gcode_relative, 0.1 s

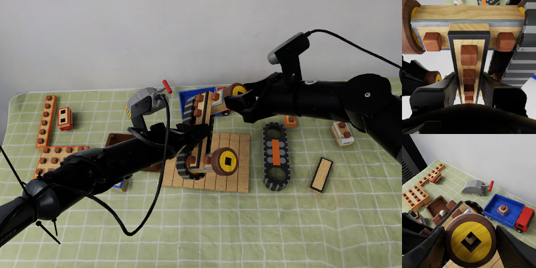R 374 -50 281, 50 71 -50, 73 -65 -21, 51. L 333 32 220, 56 -75 -36, 32 59 -74, 31. Camera 13 -3 711, 54 5 -84, 1 -100 -5

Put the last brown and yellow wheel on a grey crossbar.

T1 G91 G1 X0.0 Y0.0 Z0.0 A0.0 B0.0 C0.0 S37.5
T2 G91 G1 X0.0 Y0.0 Z0.0 A0.0 B0.0 C0.0 S17.7
